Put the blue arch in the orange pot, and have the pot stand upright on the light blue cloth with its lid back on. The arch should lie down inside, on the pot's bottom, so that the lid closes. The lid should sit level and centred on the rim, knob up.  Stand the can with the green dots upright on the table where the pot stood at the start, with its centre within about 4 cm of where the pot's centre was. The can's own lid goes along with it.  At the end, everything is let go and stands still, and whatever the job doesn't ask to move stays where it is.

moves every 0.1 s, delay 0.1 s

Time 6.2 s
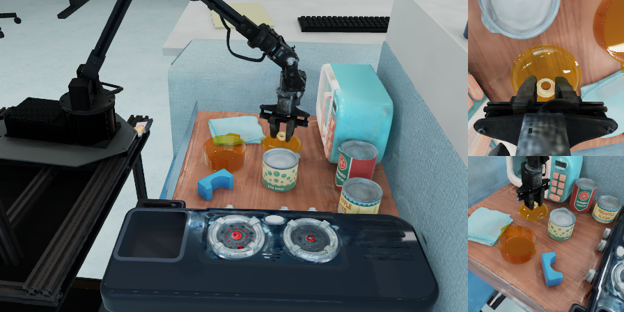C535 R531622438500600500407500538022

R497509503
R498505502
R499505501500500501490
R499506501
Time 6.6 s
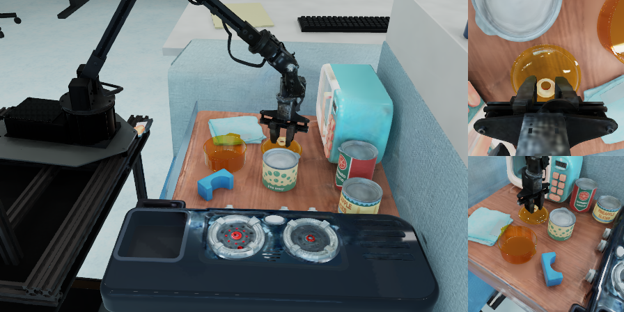C535 R531624437500600499408500538022

R499508501500499500490
R500505501
R500503501
R499503501
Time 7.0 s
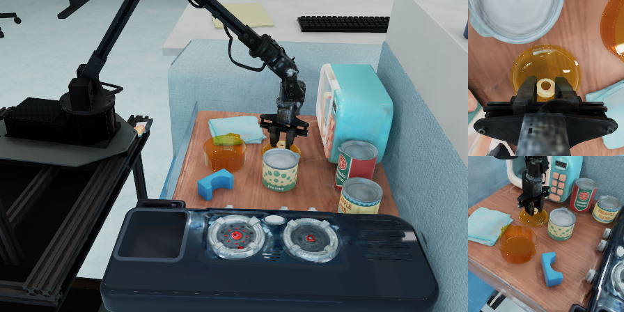C535 R531627437500600499408500538022

R499502501
hold
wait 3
R499500501500499501515
R499500501500499501515
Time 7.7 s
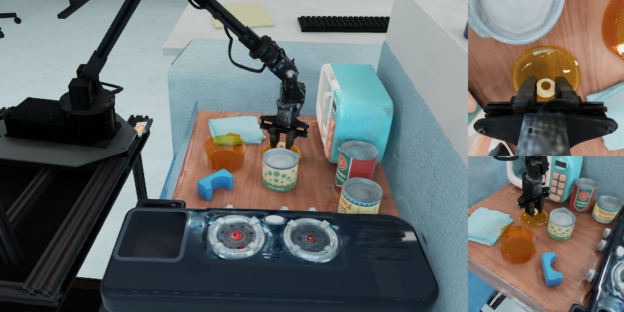C535 R531627437500600499408500538023

R499500501500500500513
hold
hold
hold
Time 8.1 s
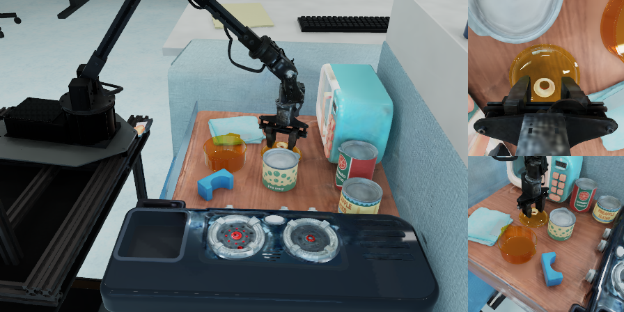C535 R531627438500600499407500537036

hold
R503490499500499499500
R504480499
R499470492499503499500
R494463485499508499500
R486467480500512498500
R478476476501514498500
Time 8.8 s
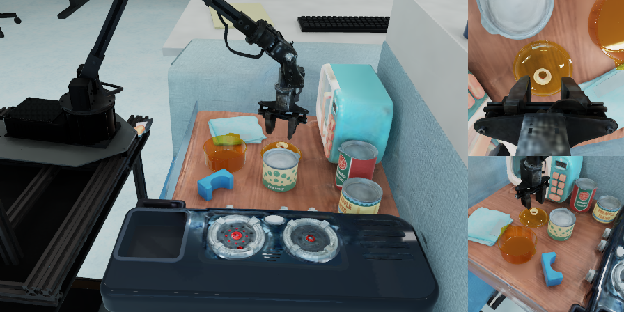C535 R529618437500600500409500541036

R484485482501510498500
R483491481500508499509
R477496478500508499509
R473497473500510499506
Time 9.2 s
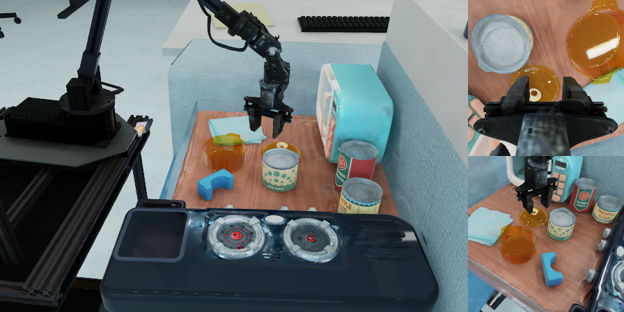C535 R520614429499600500414499551042

R473496473500510499508
R473496473500510499507
R473496473500510498500
R473498473500511498500
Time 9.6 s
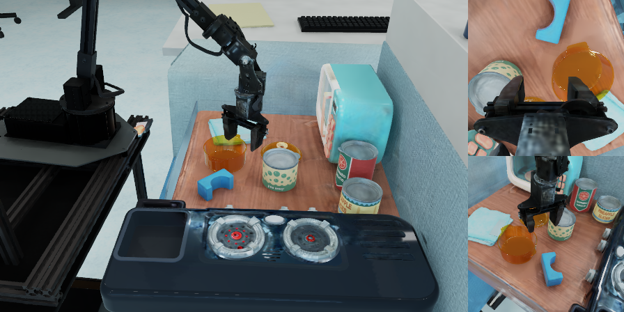C535 R508614420499600500421499562051

R474499474500511499500
R478499478500510499500
R485504485500509499500
R490509490500507500500
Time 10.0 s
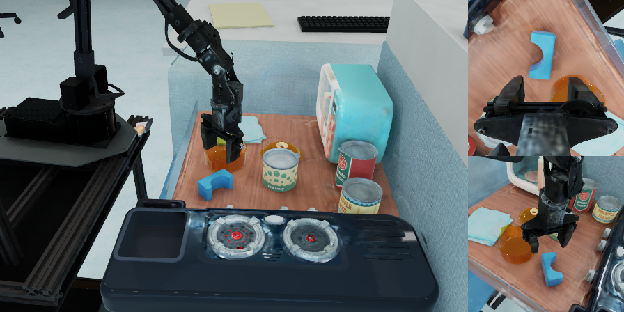C535 R499614412499600500430499571051

R492511493500506501500
R493510494500506501500
R494507496500504501500
R498506498
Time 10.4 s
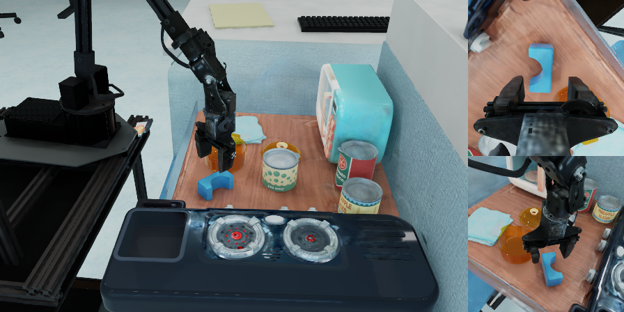C535 R496617410499600500434499575051

R499507500500500500500
R499508501501499501500
R499507502
R500506501
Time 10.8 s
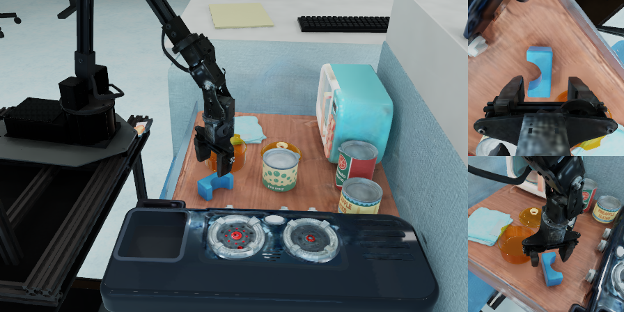C535 R496620409499600500434499576051

R499506500
R499504499
R499502499
hold
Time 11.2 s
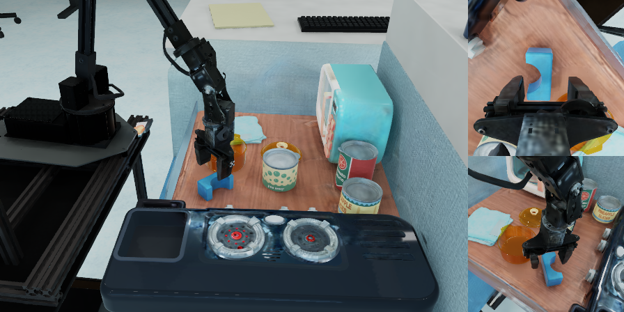C535 R496621409499600500435499576051

hold
R499504500
R500508500
R499512500
R499513499
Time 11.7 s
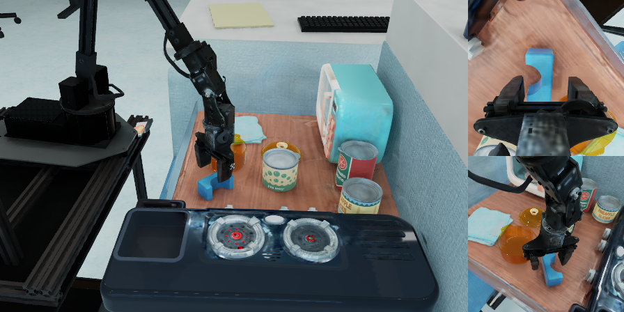C535 R496623409499600500435499576051

R498512499
R499510499
R499507500
R499504500
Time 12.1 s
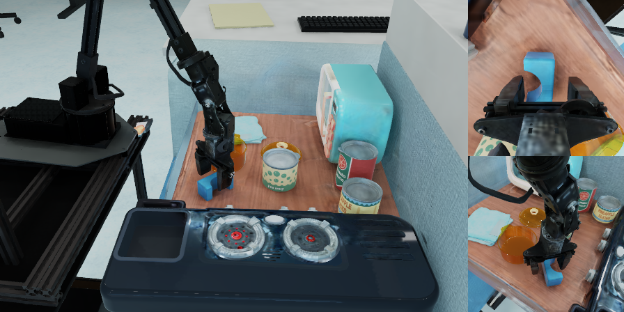C535 R496627409499600501435499576051

R499502500499499500460
R500501500499500499460
R500500500500500500461
R499500500500500500480
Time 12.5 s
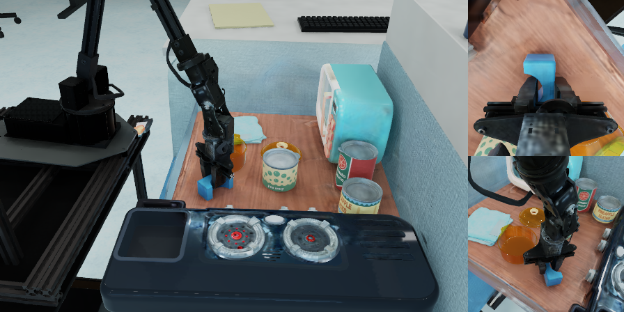C535 R496628409500600500435500576019

R499500500500500501483
R500500500500500500483
R500500499500500500483
R499493497
R498487495499502500490
R501476495499501499490
